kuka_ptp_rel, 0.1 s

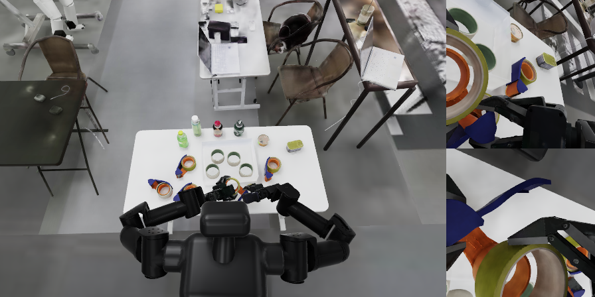R joints -23 -54 54 -115 15 16 46, 375 -108 123, 21 54 -82, 87 29 41, 44. L joints -30 40 -66 -124 20 44 5, 400 -31 176, 56 -62 -55, -83 -40 -40, 90. Camera -100 -17 1474, 49 3 -87, 3 -100 -2

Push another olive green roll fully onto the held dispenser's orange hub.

R: GRIP(0.0)
L: PTP_REL {A1 0.00, A2 -0.05, A3 -0.06, A4 0.32, A5 -0.07, A6 -0.27, A7 -0.05}
L: GRIP(48.9)
